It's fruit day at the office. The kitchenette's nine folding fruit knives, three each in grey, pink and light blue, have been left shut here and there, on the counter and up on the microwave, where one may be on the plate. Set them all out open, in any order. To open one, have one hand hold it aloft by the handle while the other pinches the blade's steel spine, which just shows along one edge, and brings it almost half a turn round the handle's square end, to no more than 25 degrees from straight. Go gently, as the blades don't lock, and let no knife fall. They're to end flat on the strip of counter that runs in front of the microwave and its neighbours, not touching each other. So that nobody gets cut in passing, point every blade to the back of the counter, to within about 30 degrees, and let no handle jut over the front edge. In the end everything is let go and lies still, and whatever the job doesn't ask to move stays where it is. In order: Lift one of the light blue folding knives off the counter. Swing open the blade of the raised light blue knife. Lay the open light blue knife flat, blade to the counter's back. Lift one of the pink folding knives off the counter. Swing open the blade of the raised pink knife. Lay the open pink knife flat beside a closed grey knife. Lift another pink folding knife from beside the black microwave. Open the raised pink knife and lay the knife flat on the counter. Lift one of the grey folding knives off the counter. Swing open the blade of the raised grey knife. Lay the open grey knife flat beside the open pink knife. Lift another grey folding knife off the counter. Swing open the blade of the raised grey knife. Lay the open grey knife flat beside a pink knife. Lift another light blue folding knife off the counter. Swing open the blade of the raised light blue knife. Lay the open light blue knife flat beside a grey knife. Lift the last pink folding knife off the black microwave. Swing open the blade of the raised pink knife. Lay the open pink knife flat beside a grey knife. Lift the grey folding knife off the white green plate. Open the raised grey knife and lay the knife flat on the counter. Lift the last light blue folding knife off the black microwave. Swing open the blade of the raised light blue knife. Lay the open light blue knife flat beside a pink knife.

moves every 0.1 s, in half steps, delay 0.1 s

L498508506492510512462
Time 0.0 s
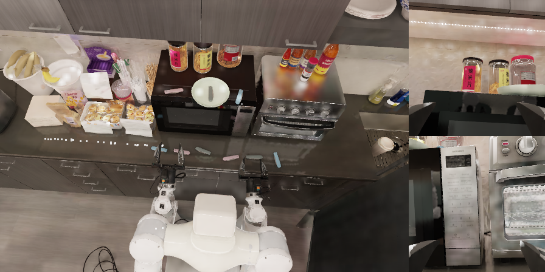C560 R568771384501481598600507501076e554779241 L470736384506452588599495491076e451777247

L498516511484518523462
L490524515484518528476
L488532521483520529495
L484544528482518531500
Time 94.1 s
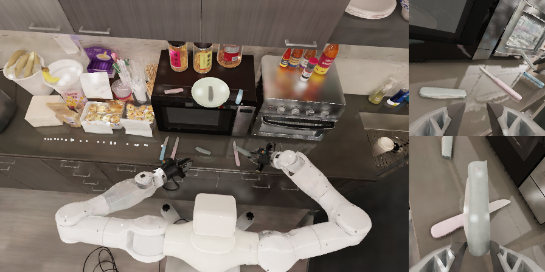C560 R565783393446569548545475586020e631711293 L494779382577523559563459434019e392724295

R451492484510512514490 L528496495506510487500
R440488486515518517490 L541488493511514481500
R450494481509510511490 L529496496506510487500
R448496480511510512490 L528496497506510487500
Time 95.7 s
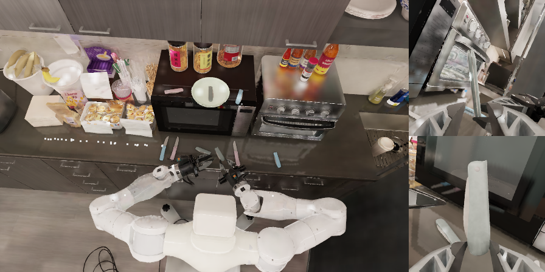C560 R531778385458522588585477547020e626728304 L520772383592480534523458412019e407752310

R492500497506506506490 L509498504
R493496500509508508490 L511498505
R493498500509508508490 L514498504
R493498500509510508490 L513498506
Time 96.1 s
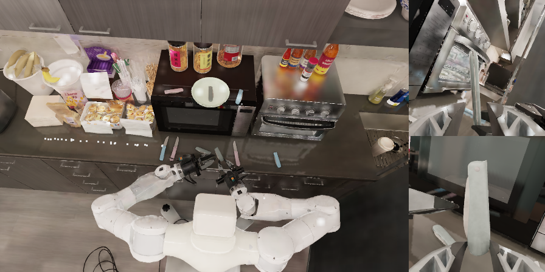C560 R529778384463514592589479540020e623733308 L523772384592480534523458412019e409753311

R494500498507508507490 L511498505
R494500498504502505490 L505500503
hold
R501496503
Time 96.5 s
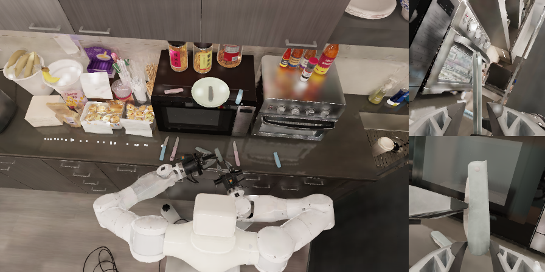C560 R529778384466510594592481535020e621736310 L525771385592480534523458412019e410754312

R499496502
R499496502
R499496502
R499496502
R499496502
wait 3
L501498496
L500498493
L501498496
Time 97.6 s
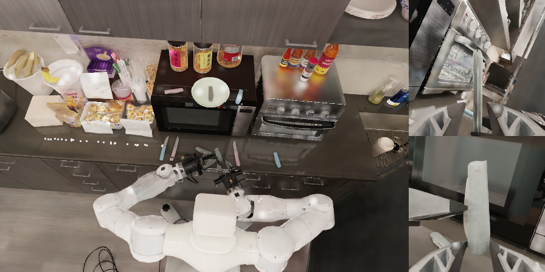C560 R528778384466509594592481535020e621736310 L525771384592480534523458412019e410754312

hold
L498498499500500500481
L498498499500500500481
L498498499500500500494
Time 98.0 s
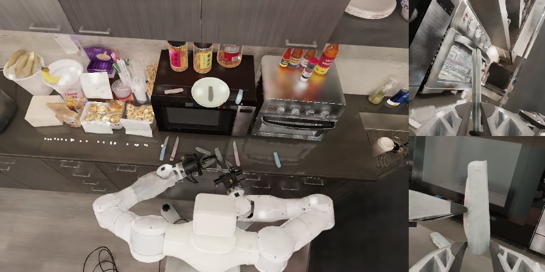C560 R529778384466509594592481535020e621736310 L524772384592481534524458412004e409754312

hold
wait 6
R500500500500500500525
R500500500500500500525
R500500500500500500519
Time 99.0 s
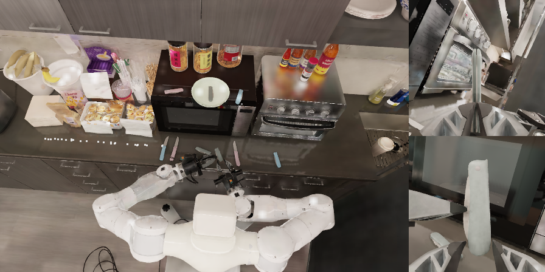C560 R528778384466509594592481535033e621736310 L524771384592480534523458412001e409754312

hold
hold
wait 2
R499500502502496489500 L497502501498502506499
R498500503504490479500 L496502499497504512499
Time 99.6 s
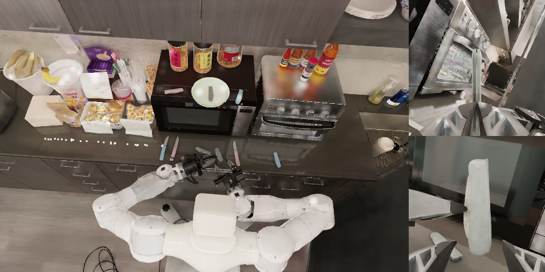C560 R528778384466509593591480536043e621736310 L524771384592481533523458412001e409753312

R501500506507488476500 L491496499496510524499
R501500506508490477500 L488496497493516532499
R502502504504494486500 L484490499493516532499
L485490497493516532499
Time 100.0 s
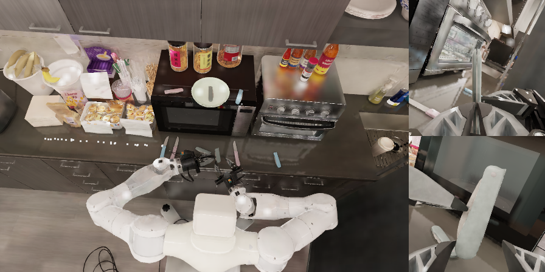C560 R527778385460511591584465541043e622733310 L522772383597501526524458412001e405746313

R504500501 L485488497492516533499
R504500501 L486490500492516533499
R516496506500502500485 L487488501493516532499
R528492512500502500484 L486490503493514532499
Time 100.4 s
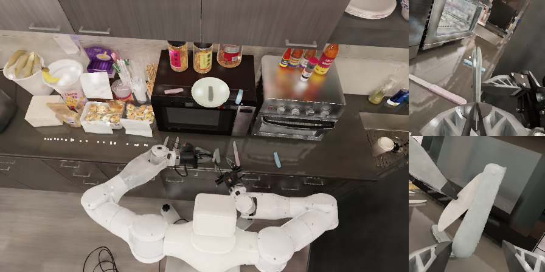C560 R528778385459511591583464542040e622732310 L519771383596526513523457413001e404739317

R519490511500502500491 L489488502493516532499
R506492506 L491488503492516533499
R506490506506492484472 L494490506495512526499
R513488509508486470472 L498492503496508517499
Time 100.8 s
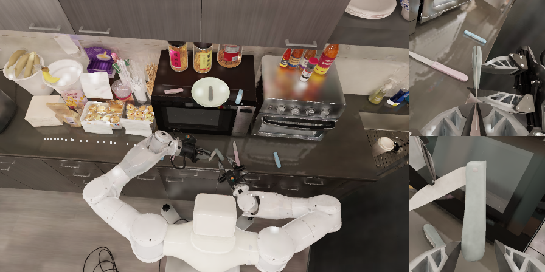C560 R531776387459512591582462542023e624730307 L516768383587549500524458412001e406734323

R523486513511486466482 L497498501494506516499
R521484512510484468482e521476466 L497496501497508515499
R518484512511484466482e519478465 L496498502497508515499
R517480514511486466490 L496496502496508514499
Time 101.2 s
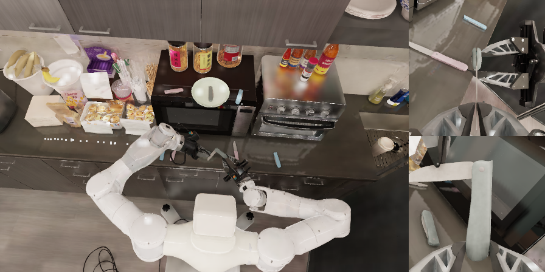C560 R534774389452517586565441548018e628724302 L515767383581558494524458412001e410731328

R515480513510486468490 L496496502494508516499
R515478513511484469490 L498496503496508517499e515456527
R514478514512484467490 L498496503497506515499e517450526
R511478512511484466490 L496498502496506517499
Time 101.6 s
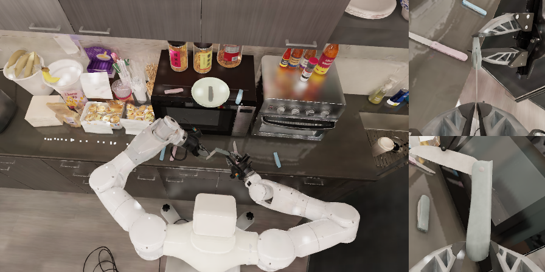C560 R536771391447523581542424549018e630719297 L515766384574567488523458412001e413725334

R509480511511486466490 L496498502496508517499
R508476513511486466490 L498496503497508515499
R504478512510484468490 L498496503494506516499e526448522
R504476512510484468490 L498494503496508517499e529440522
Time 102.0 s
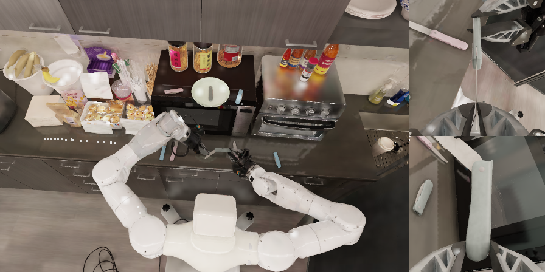C560 R538767393444532577515413547018e631715295 L514765384565574482524457413001e418718338

R502476511511484466490 L498496503496508517499
R499476512511484466490 L498496503497508515499
R500484507506492480490e499500502 L498498503499504509499
R498486506506492484490e499502502 L499496504499504509499
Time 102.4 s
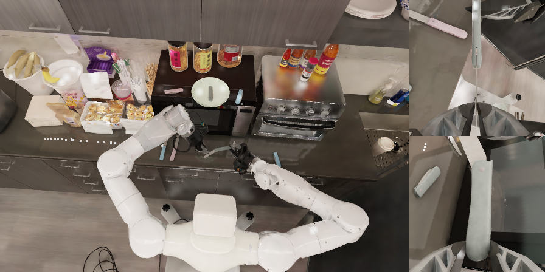C560 R538763395444540573489410541018e631711296 L513764384555580476523458412001e424708342

R497488505506490480490 L499498502498504511499e528454509
R497484508506490480490 L498496503498504511499e529450507
R495486504506490480490 L498498503498504511499
R495486504506490480490 L498498503498504511499
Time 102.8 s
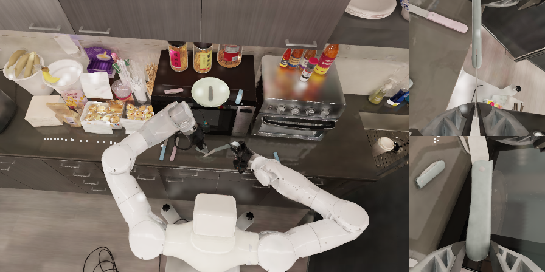C560 R538760396445545571474411537018e630710297 L513763384549583473524458413001e429700344

R494486506506490480490 L498496503499504509499
R495488504504492486490 L499496504498504506499e528462502
R499494502502496494490 Le520468499
hold
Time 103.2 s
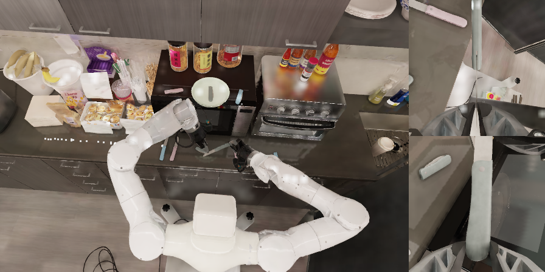C560 R537758397447549569462413532018e629708299 L513762385544585470523457413001e434696345

hold
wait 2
L499502502502500501517
L499502502502498501517
L500500500500500500512
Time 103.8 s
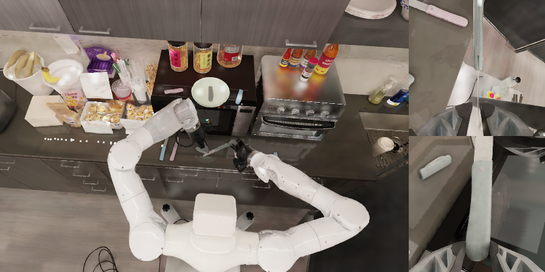C560 R537758397447549569461413532018e629708299 L513763385544585471524458413011e434694345

L501498496
hold
hold
hold
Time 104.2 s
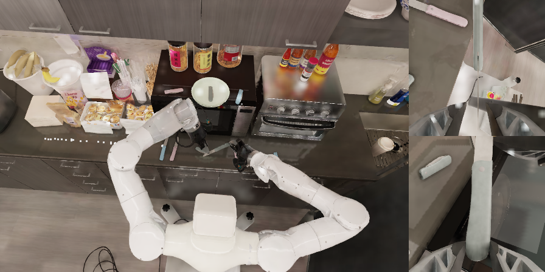C560 R537758397447549569461413532018e629708299 L513763385544585470523457413018e434694345

L497498501
L496496502
L487476508
L477456516e513454487
R500502500493514507490 L471458514505494496520e494454477
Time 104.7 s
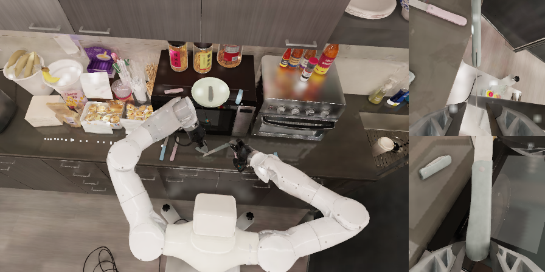C560 R537758397447549569461413532018e629708299 L511759386544585470523457413018e434692344

R503502499487526513490 L466474508506490494520
R502508494483528515490 L459484497504494493510
R506512494483528515490 L458484494506496494500
R509514494484528516490 L454490493507498497500e466480468
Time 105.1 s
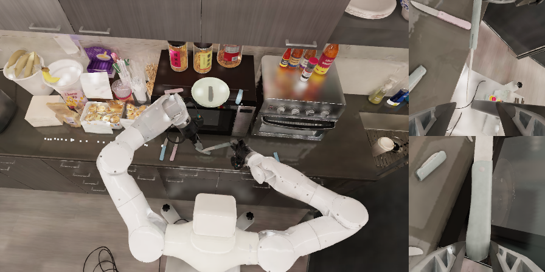C560 R539759397456551573476414546018e629708300 L504753387548584476526460412037e429687339

R512514493484530516490 L452494492504500498500e473478468
R514516493482530517490 L452498492504500498500
R514518493483528518490 L451502494506500499500
R519520493484528516490 L453504495507502500500
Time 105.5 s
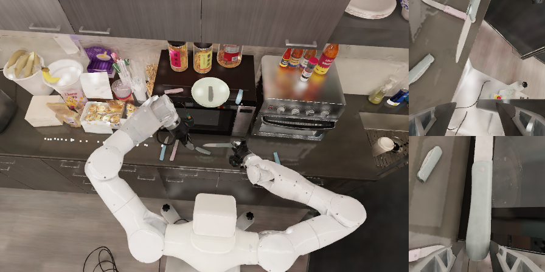C560 R542761396466556576498419559018e628709302 L494752386550584480525464410037e422684333

R521524490483528515490 L453508498507502500500
R523522491483530515490 L458516501507504500500
R523524491484530516490 L461522505507508500500e489498488
R523526491484528516490 L472528510509510501500e498498496
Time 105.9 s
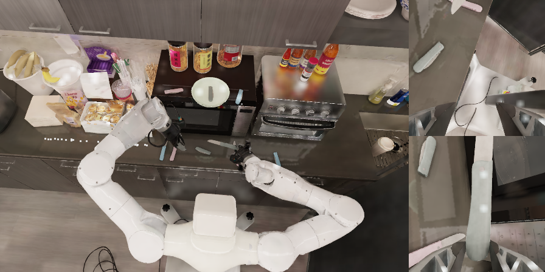C560 R547765395476561575521428566018e628712303 L485754386549585484522469407037e417685329

R526530491483530515490 L479534517509508504500
R530530491483532515490 L491538521509510504500
R527530492484530516490 L498538521508512503500
R529532493484530516490 L504536522507512504500
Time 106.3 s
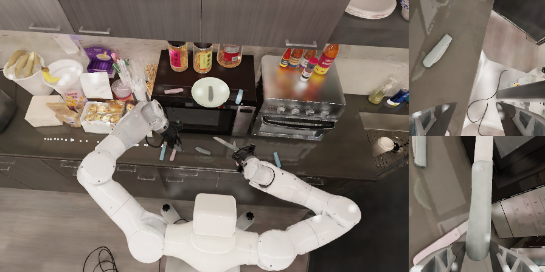C560 R551770393484567572541438567018e628716303 L481760389547587486517476404037e417686329

R532532492483530515490 L509534526508510506500
R532532492483530515490e499500502 L515534524509510504500
R529532493483530515490e498494503 L518534524508512503500
R529532493483530515490 L519532525507512504500
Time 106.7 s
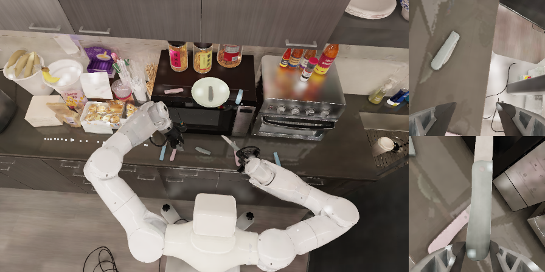C560 R557776392491574567562452562018e628719303 L483768394543589487509482402037e421688334

R529532493484530516490 L519530525507512504500
R526534493484530516490 L522530524507512504500
R526534493483532515490 L522532524507512504500
R523534494483532515490e495488511 L523530523507514504500
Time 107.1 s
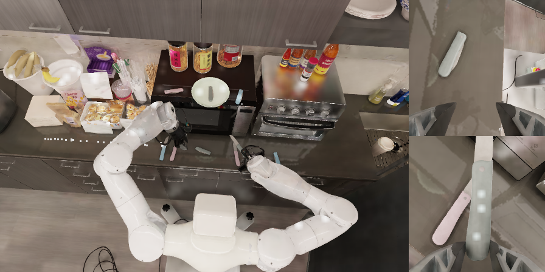C560 R563784390497582557582469549018e628720304 L487775399539591488500487401037e428691340

R523534494483530515490e496486509 L522528522507512504500
R525532495484530513490 L523526523507512504500
R521530497484532513490 L522526522507514504500
R515532496483530515490 L521526519507514504500
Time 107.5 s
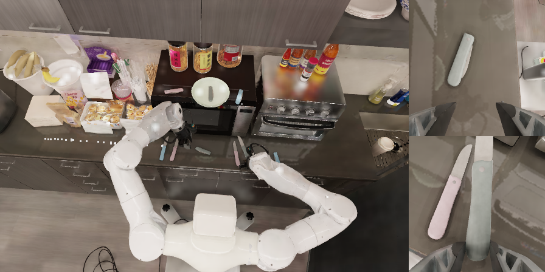C560 R567790389499588547593484532018e627719306 L492782403535593489490491401037e435693345

R512532496483530515490 L521524519507514504500
R511530498483532515490 L519522518507514504500
R508528498486530514490 L517518514507514504500
R506518499492518509490 L509510508505508503500
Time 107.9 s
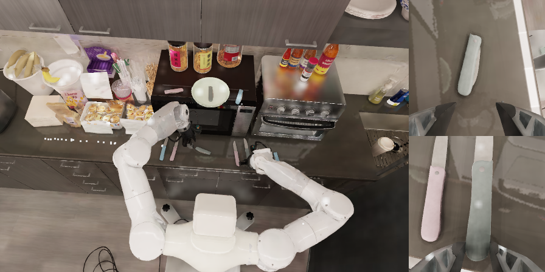C560 R569796388498593537599498511018e625720308 L495787407530595489480496402037e441696348

R503518499496506502490 L506508506503506502500
R501520498 L504508505503506502500
R501520498 L505508503502506504500
R502520497 L504506505501506503500
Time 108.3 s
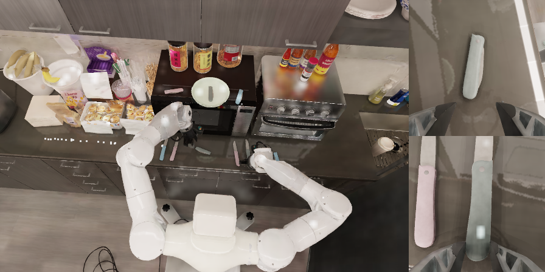C560 R569799388497594535600500506018e625721309 L497788408528596491475498403037e444697349

R501520498 L503506502502506501500e502512504
R501514496 L501504503e496510502
R501512496 L503506502502508501500
R501516498 L503510502504514505500
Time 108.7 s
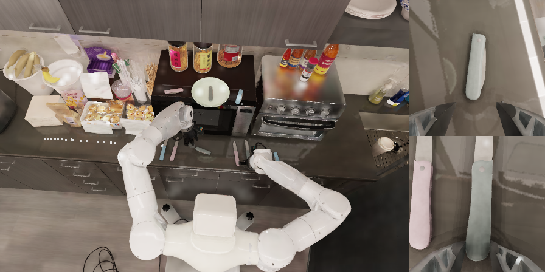C560 R569801388497594535600500506018e625721309 L497789409527596491471499404037e445698350

R501514496498500499520 L503508502502508504500
R501508496498500499520
R501504498499500502515
R501504498
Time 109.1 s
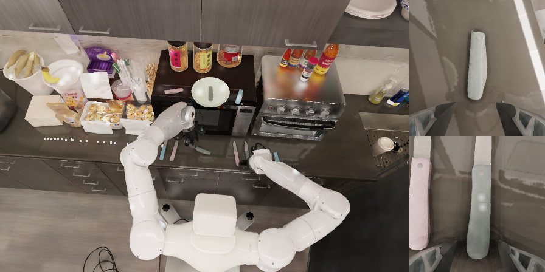C560 R569802388497594535600500507036e624722310 L497790409524597491467500406037e446699350

R504504498
R502504497
R502504497
R501502498
R501502498
R501502498
R501502498
R501502498
R501502498
hold
L504520498500502500500
L505538496
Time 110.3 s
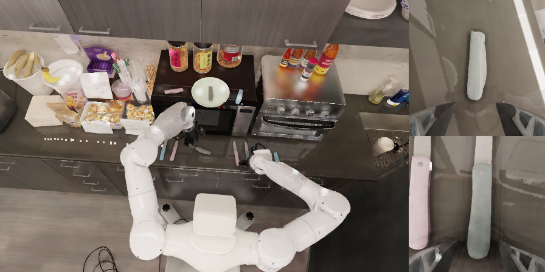C560 R569803388497594534600501506037e624722309 L497790409524597491467499406037e446699350

L502532497
L502522501503502499500
L503522502
L502524497500502500500
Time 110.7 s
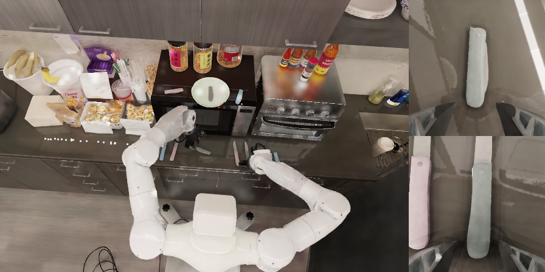C560 R569803388497594534600501506037e624722309 L498797409525597491466500406037e447702351

L502520497
L502514501
L499512502
L499514502
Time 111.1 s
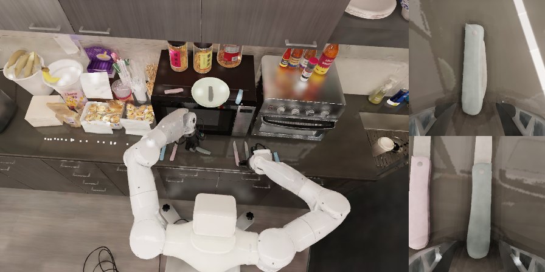C560 R569803388497594534600501506037e624722309 L499801408524597491465500406037e448704352

L501514503
L501512503
L501506503
hold
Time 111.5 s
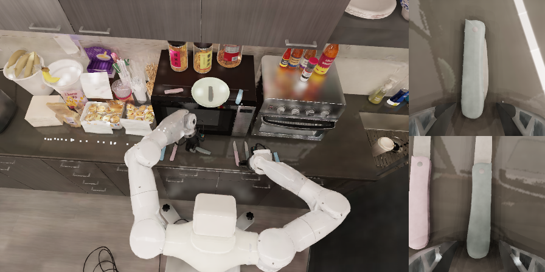C560 R569803388497594534600501506037e624722309 L499803408525597491465500406037e448705352

hold
hold
R500472500 L500502500500502500462
R500444500 L500502500500502500462
R497444505512496511500 L498502499500500500478
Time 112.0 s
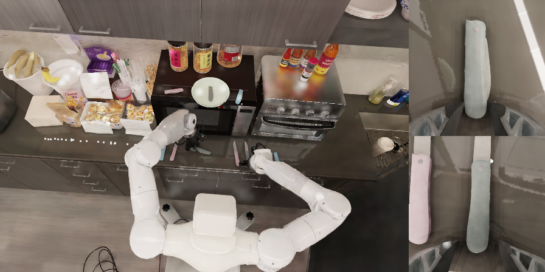C560 R570800387497594533600501506037e625721308 L499803409525596491464500407021e449706352

R493462500524492521500 L498502499499500502481
R491476492524492526500 L498502499499500502481
R482476488523490527500 L498502499500500500481
R481476489524490526482 L498472499
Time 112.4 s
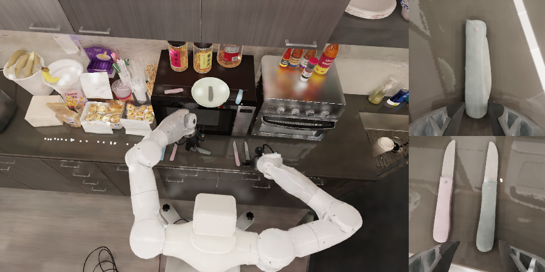C560 R568792387483588545599513511037e630720298 L499803409524597490464500407020e449706352

R478478486522490524482 L498442499
R485488490513494513490 L501454503
R485490490513494513500 L503472495507488490490
R473482489520490523500 L504470486511478481490
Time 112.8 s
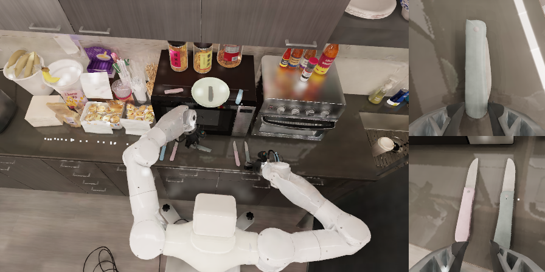C560 R564787385466575556594527521019e633719286 L499796409526596492466502406020e446701351

R472486484523490527500 L508460481512476475490
R468486483521490526500 L514466476512476475490
R465486484521490526500 L518470473513476477490
R463486487522490524500 L522470471513478477490
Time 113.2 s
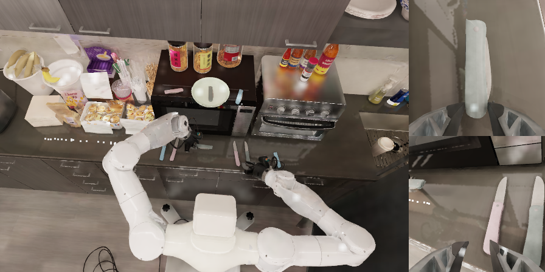C560 R558783383448556565585540534019e634719279 L501789407541591508485516402020e430697343

R464490485522490524500 L526470469512478475490e428520457
R465488488521490526500 L526472469512476475490e432528457
R463492490521490526500 L529476467514478476490
R461490490522490524500 L529476467514478476490
